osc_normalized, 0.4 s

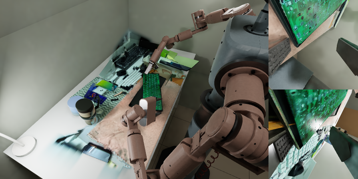R 492 -255 41, 13 85 -51, -24 53 81, 61. L 291 16 50, -23 -85 -47, 22 -51 83, 82. Camera 137 677 822, 32 -65 -69, -90 -44 0

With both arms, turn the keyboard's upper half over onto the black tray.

[0.004, 0.000, 0.000, 0.004, 0.001, -0.004, -0.46, 0.001, -0.004, 0.006, 0.000, 0.000, 0.000, -0.99]
